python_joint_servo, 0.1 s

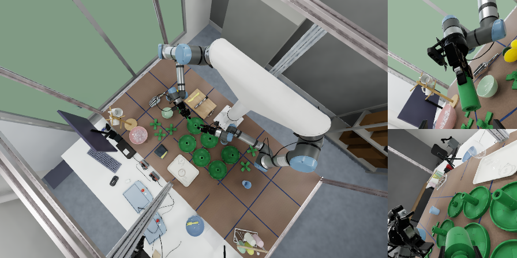R joints 39 -99 105 15 111 82, 352 -305 281, 25 89 -38, 36 -45 -82, 41. L joints -14 -135 -85 -173 -81 46, 345 -176 306, 34 -92 -19, -57 -4 -82, 88. Camera 554 -51 1503, -13 -12 -98, -67 74 0
right.servo_j([0.686, -1.728, 1.838, 0.267, 1.944, 1.424])
right.gripper.move(0.041)
left.servo_j([-0.248, -2.355, -1.486, -3.012, -1.417, 0.804])
left.gripper.move(0.088)

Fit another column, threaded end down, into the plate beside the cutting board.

right.servo_j([0.644, -1.649, 1.778, 0.419, 1.852, 1.466])
right.gripper.move(0.001)
